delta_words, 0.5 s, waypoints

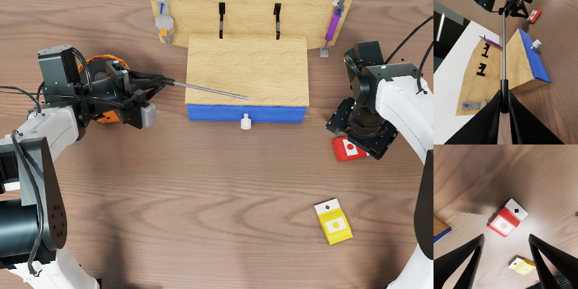R 262 857 327, 10 99 1, 79 -8 -61, 70. L -123 766 414, 86 29 42, -3 85 -53, 12. Camera 915, -2 94 35, 100 2 0

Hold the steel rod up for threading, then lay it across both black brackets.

R right 5 down 7 tipaway 5 cw 40 tipright 3 close 1 L left 2 up 1 away 18 tipright 3 close 12
